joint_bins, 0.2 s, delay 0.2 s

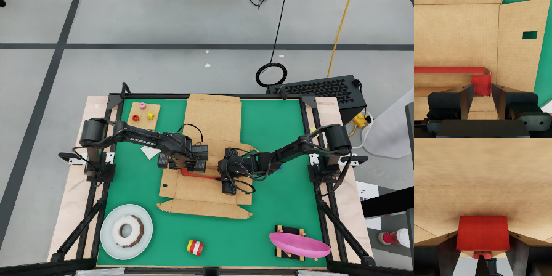R joints 3 110 45 19 6 6, -8 -27 14, 7 70 -71, -100 9 0, 45. L joints 2 111 74 -53 0 -83, 8 115 40, 0 0 -100, 10 100 0, 26. Camera -284 9 1012, 40 1 -91, 1 -100 -1

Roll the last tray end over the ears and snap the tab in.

128 128 128 128 128 128 128 128 129 128 129 128 128 75
